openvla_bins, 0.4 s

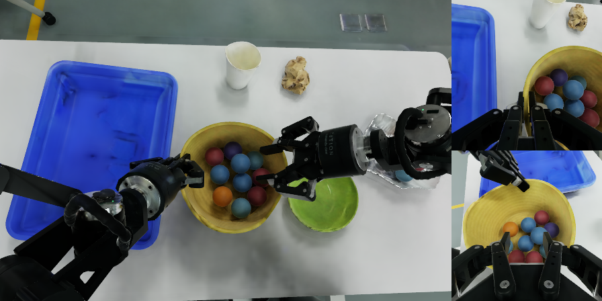R 68 25 567, -76 17 63, 16 -89 43, 52. L -78 18 589, 24 -28 93, 97 10 -22, 9. Camera 714, 8 -30 -95

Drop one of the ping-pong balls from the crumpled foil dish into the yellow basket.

205 118 134 134 162 122 153 128 128 128 128 128 128 0
